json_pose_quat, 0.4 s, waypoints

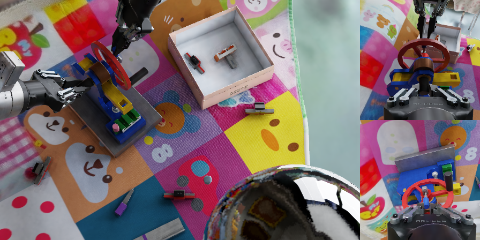R 573 3 222, -6 53 -84, -100 -7 3, 11. L 544 91 180, 22 -68 -70, -95 -32 1, 20. Camera 33 93 1113, 35 -15 -92, -40 -92 0
{"right": {"position": [0.573, 0.003, 0.222], "rotation": [0.182, -0.698, 0.659, 0.213], "gripper": 0.011}, "left": {"position": [0.544, 0.091, 0.180], "rotation": [0.229, 0.751, -0.537, 0.309], "gripper": 0.020}}

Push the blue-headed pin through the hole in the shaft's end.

{"right": {"position": [0.574, 0.002, 0.212], "rotation": [0.181, -0.698, 0.659, 0.213], "gripper": 0.000}, "left": {"position": [0.545, 0.088, 0.181], "rotation": [0.228, 0.748, -0.539, 0.312], "gripper": 0.000}}
